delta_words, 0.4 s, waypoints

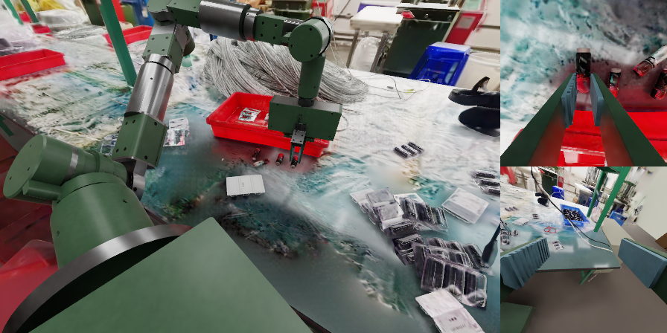R 446 77 -297, 72 37 59, 69 -29 -66, 86. L 123 361 450, 0 100 0, -94 0 33, 16. Base. Head 49 41. Camera 399, 0 66 75, 100 0 0

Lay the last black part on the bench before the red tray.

R right 0 tipaway 0 L down 16 tipaway 0 close 16 B500500500 E499499
